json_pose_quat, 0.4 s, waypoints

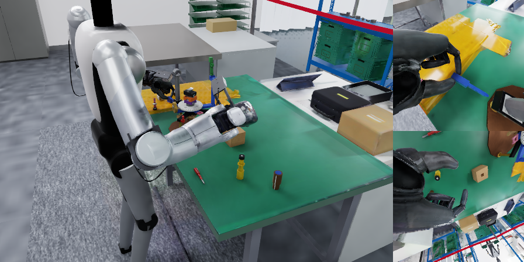R 399 -320 245, 13 71 -70, 98 -1 17, 50, tips 80 126 74, 41 142 147, 26 99 68, 2 107 72, -20 113 68. L 371 247 77, 15 -59 -79, -99 -12 -10, 11, tips 45 -127 77, 7 -122 142, -8 -97 68, -29 -99 69, -49 -97 67. Camera -161 -1176 768, 38 77 -51, 90 -44 0
{"right": {"position": [0.399, -0.320, 0.245], "rotation": [0.212, -0.629, -0.672, -0.328], "gripper": 0.050, "thumb": [0.080, 0.126, 0.074], "index": [0.041, 0.142, 0.147], "middle": [0.026, 0.099, 0.068], "ring": [0.002, 0.107, 0.072], "little": [-0.020, 0.113, 0.068]}, "left": {"position": [0.371, 0.247, 0.077], "rotation": [0.175, 0.698, -0.640, 0.269], "gripper": 0.011, "thumb": [0.045, -0.127, 0.077], "index": [0.007, -0.122, 0.142], "middle": [-0.008, -0.097, 0.068], "ring": [-0.029, -0.099, 0.069], "little": [-0.049, -0.097, 0.067]}}

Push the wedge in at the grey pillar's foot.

{"right": {"position": [0.399, -0.320, 0.244], "rotation": [0.211, -0.630, -0.672, -0.327], "gripper": 0.053, "thumb": [0.079, 0.127, 0.073], "ring": [0.002, 0.107, 0.071]}, "left": {"position": [0.371, 0.242, 0.077], "rotation": [0.174, 0.698, -0.640, 0.270], "gripper": 0.000, "thumb": [0.045, -0.127, 0.078]}}
